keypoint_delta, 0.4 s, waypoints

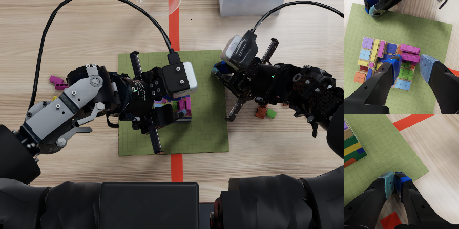R 67 836 337, -69 59 42, 51 0 86, 0. L 1 783 253, 60 78 15, 25 0 -97, 23. Camera 849, -1 96 29, 100 1 0

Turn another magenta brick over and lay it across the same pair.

R501503497502506496502506497 L505481499487507509492507489
